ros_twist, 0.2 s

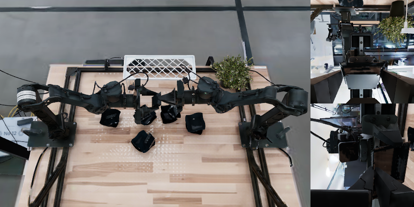R 85 -13 240, 1 100 -8, 0 -8 -100, 2. L 86 7 213, 4 -100 -8, 100 4 0, 60. Camera -303 10 1049, 41 0 -91, 0 -100 0

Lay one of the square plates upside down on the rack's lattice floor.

right_twist: {linear: {x: 0.000, y: 0.001, z: -0.004}, angular: {x: -0.02, y: -0.01, z: -0.02}}
right_gripper: {position: 0.026}
left_twist: {linear: {x: -0.004, y: 0.000, z: 0.000}, angular: {x: 0.01, y: 0.00, z: -0.03}}
left_gripper: {position: 0.048}
